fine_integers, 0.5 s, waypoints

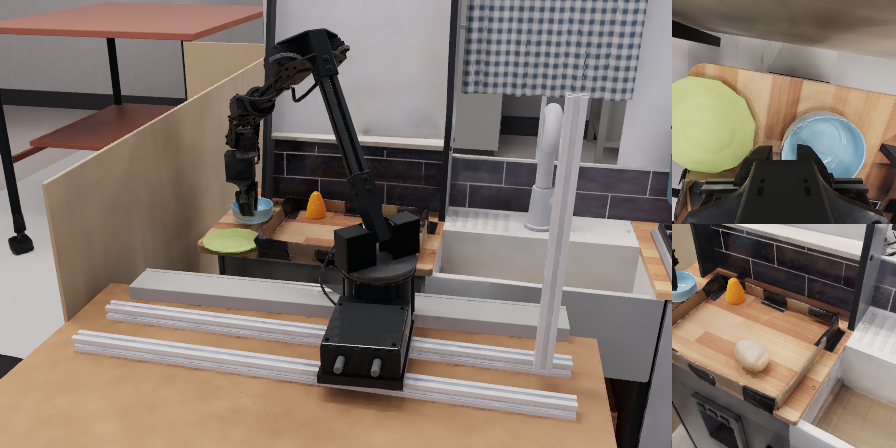R 299 264 36, 0 0 -100, 99 13 0, 22. Camera -806 -104 483, 91 18 -38, 19 -98 0
29877,26410,3578,20665,23651,31,2176

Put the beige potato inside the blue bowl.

28295,20607,6742,21680,22683,121,2520
